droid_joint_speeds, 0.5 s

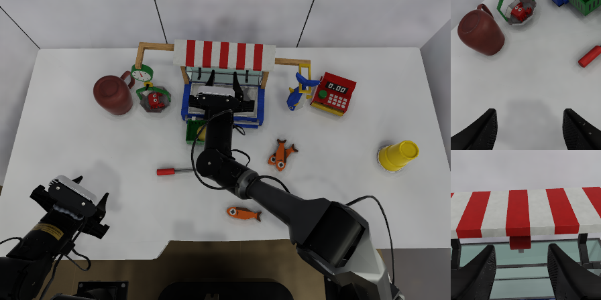R joints 49 127 -91 72 -59 -53, 495 -2 177, 99 -9 -7, -9 -100 -3, 42. L joints -9 44 -34 2 38 31, 237 275 168, 70 -10 -71, -50 -77 -38, 54. Camera 127 2 757, 31 -1 -95, -2 -100 0

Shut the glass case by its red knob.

[-0.06, 0.09, -0.17, 0.00, 0.05, -0.06, 0.58, 0.00, 0.00, 0.00, 0.00, 0.00, 0.00, 0.47]
